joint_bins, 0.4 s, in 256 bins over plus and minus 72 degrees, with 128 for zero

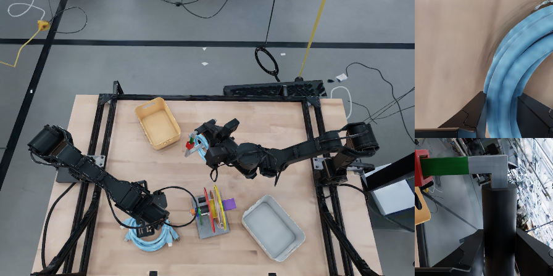R joints 7 99 58 40 52 -65, 81 13 281, 70 71 -1, 30 -29 91, 20. L joints -31 95 59 -53 -1 -45, -145 219 66, 1 -1 -100, -97 -25 -1, 20. Camera -301 6 1029, 42 0 -91, 1 -100 0

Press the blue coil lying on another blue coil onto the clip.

128 128 128 128 128 128 0 118 84 106 148 87 149 14
